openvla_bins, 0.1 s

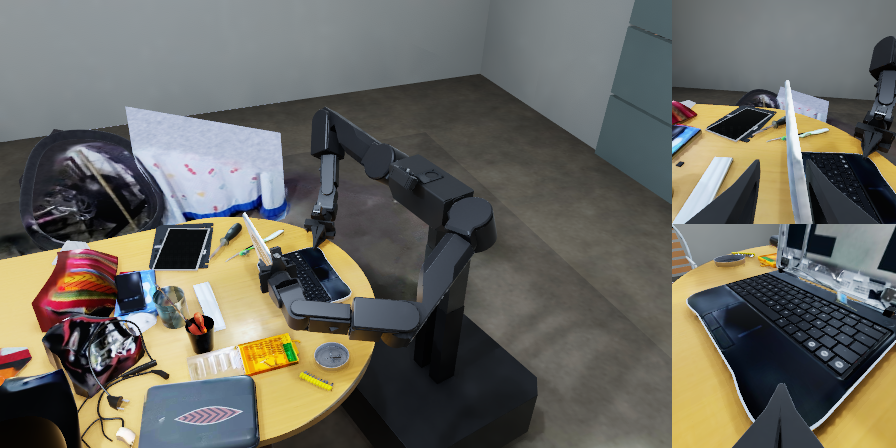R -72 77 2087, -22 78 -58, -97 -12 21, 0. L -189 102 1730, -42 -51 75, 91 -27 32, 35. Base. Camera 1272, 0 -83 -56

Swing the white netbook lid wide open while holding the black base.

128 128 128 128 128 128 0 120 133 126 134 132 120 91 128 128 128
